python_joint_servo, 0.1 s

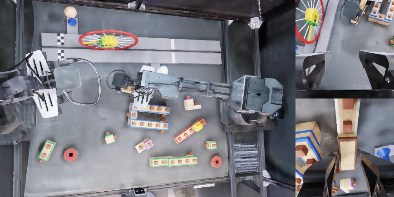R joints -11 36 -15 0 81 3, 78 -26 42, -6 -22 -97, 97 -24 0, 31. L joints 19 -48 44 1 58 6, 83 247 246, 20 -55 -81, -97 -24 -7, 49. Camera -4 197 870, 7 -27 -96, -2 -96 27
right.servo_j([-0.192, 0.620, -0.261, 0.003, 1.419, 0.058])
right.gripper.move(0.031)
left.servo_j([0.339, -0.839, 0.768, 0.011, 1.013, 0.107])
left.gripper.move(0.049)

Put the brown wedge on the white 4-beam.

right.servo_j([-0.191, 0.623, -0.248, 0.003, 1.400, 0.058])
right.gripper.move(0.000)
left.servo_j([0.245, -0.781, 0.764, 0.005, 1.033, 0.123])
left.gripper.move(0.063)
